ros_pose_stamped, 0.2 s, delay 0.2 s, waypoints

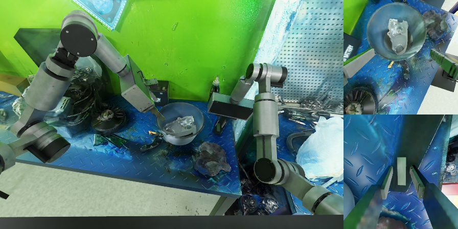R 626 -220 24, 18 8 -98, -19 -97 -11, 28. L 548 42 203, 15 -44 -88, -96 -29 -2, 91. Base. Head 0 46. Camera 142 -2 583, 70 0 -71, -1 -100 0
right_pose: {position: {x: 0.6256, y: -0.2200, z: 0.0235}, orientation: {x: -0.990, y: 0.102, z: -0.084, w: 0.048}}
right_gripper: {position: 0.0278}
left_pose: {position: {x: 0.5484, y: 0.0422, z: 0.2030}, orientation: {x: 0.777, y: -0.581, z: 0.200, w: 0.135}}
left_gripper: {position: 0.0913}
base: {forward: 0.0000, left: 0.0000, turn_left: 0.000}
head: {pan: 0.000, tilt: 0.799}

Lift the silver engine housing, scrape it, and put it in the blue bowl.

right_pose: {position: {x: 0.6257, y: -0.2199, z: 0.0443}, orientation: {x: -0.990, y: 0.101, z: -0.082, w: 0.048}}
right_gripper: {position: 0.0284}
left_pose: {position: {x: 0.5485, y: 0.0410, z: 0.2025}, orientation: {x: 0.780, y: -0.580, z: 0.194, w: 0.134}}
left_gripper: {position: 0.0920}
head: {pan: 0.000, tilt: 0.797}
